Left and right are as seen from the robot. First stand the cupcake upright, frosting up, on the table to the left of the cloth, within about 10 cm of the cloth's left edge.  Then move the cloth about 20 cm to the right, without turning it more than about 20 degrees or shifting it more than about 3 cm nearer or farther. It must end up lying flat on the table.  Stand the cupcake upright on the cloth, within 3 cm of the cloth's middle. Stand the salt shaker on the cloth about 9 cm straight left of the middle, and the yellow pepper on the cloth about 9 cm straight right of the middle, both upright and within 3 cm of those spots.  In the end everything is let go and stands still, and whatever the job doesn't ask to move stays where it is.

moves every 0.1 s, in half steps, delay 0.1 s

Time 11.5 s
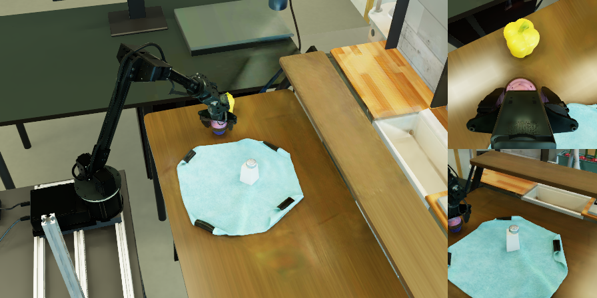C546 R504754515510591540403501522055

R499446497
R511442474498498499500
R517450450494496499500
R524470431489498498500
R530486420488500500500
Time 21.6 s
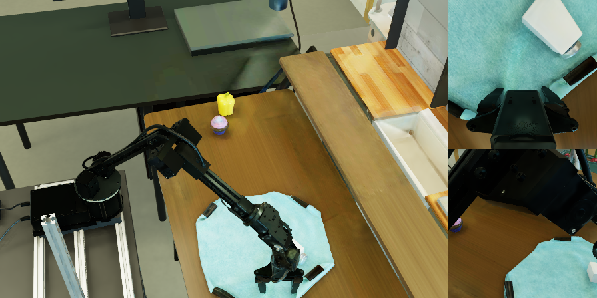C546 R534759395503600500400503502055

R492508482
R493510489
R494508490
R493508492
R493508489
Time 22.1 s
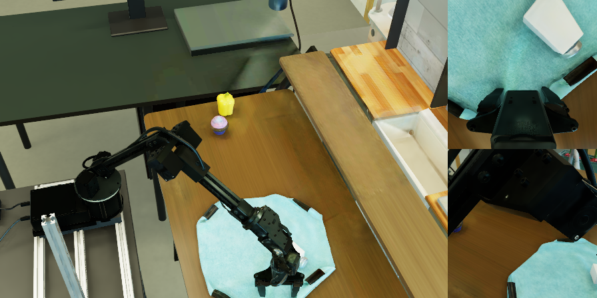C546 R534759394503600500400503503055

R493508489
R494508490
R494508490
R494508490
R494506490
R493508492
R493506492
R495506493
R494506494
R494506494
R493506492
R493506492
R495506493
R494506494
R494498494
R494488494
R495470493
R495454493
R501442498503488502500
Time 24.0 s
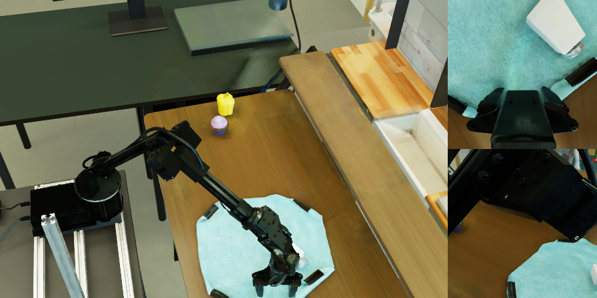C546 R532757394499600501400499503055

R506432501508476502500
R514440508511472502500
R519450516513472501500
R520462525515470502500
R522470529513470501500
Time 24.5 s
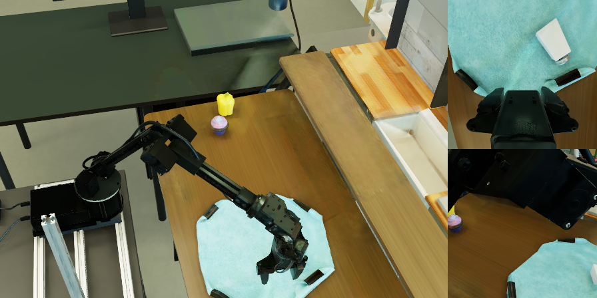C546 R533743396493599509403496477055

R524482535514470504500
R525488537514468504500
R528496544516466505500
R526500547515468506500
R528502547515468506500
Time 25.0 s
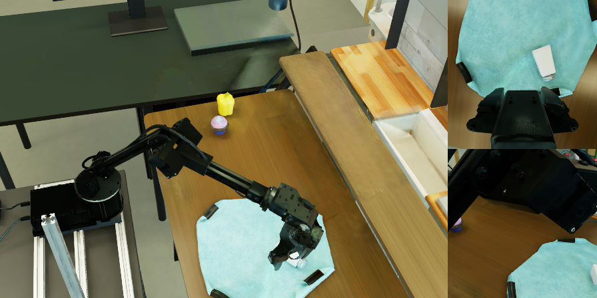C546 R538738402486597518413496452055

R529502549516466505500
R527516546514470504500
R522524538511476504500
R514526531509482505500
R509520521505490503500
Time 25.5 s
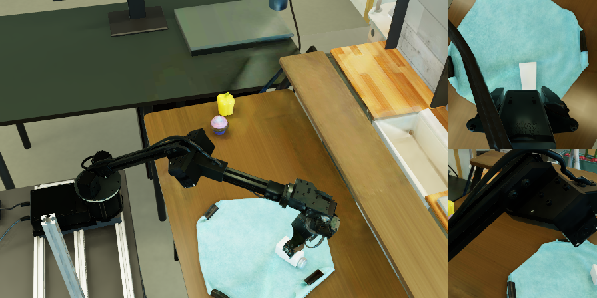C546 R544740411478595523426499433055

R505518512
R504516509
R501518505
R501520505
R501520505
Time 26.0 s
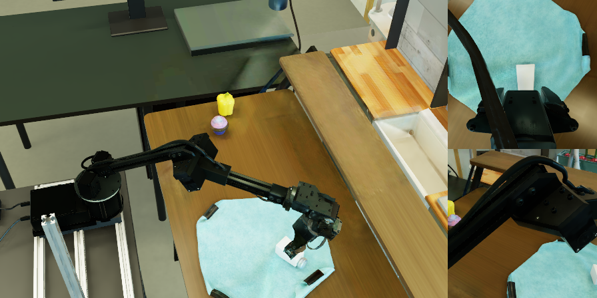C546 R544743412476594523427498431055

R502520508
R501518505
R501512505
R501508505
R503506506
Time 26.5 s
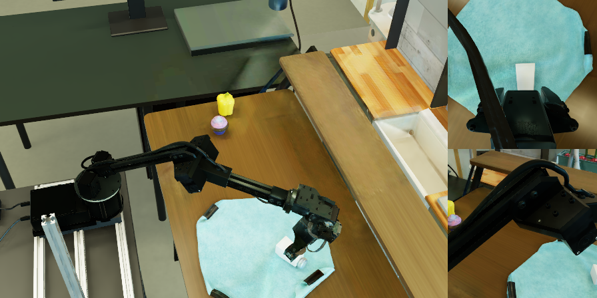C546 R544745411476594523427498431055

R501506505
R501506505
R501506505
R501504505
R502504508
R503506506
R504504505
R501504505
R500506507
R502506508
R503504506
R501516514
R499526525
R499532522
R498534515
R500532507
R498540508
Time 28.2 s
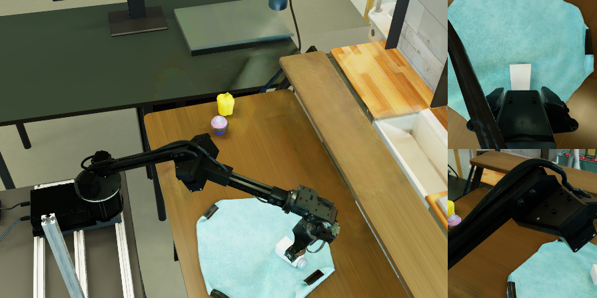C546 R545750413478595522428499431055

R498540508
R496538507
R499528506
R499520506
R500514507
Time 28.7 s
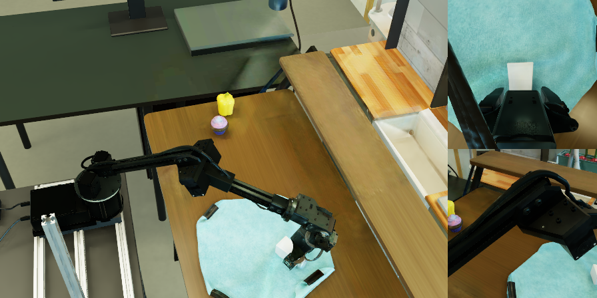C546 R544757414477595523428499431055

R500510507
R501508505503498499464
R501506505503498499464
R500506507503498499476
R499506506503500499490
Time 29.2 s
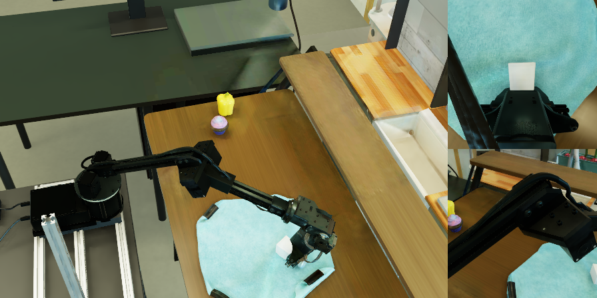C546 R544757414476594523428499430030

R500506507502500501490
R501506505501500498490
R501494505
R500482507
R499462506
R500438504
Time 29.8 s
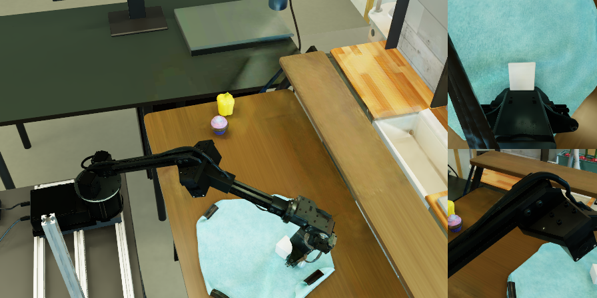C546 R544756414477595523428499430030

R504450505
R505476503
R502494504
R501498505
R500498504
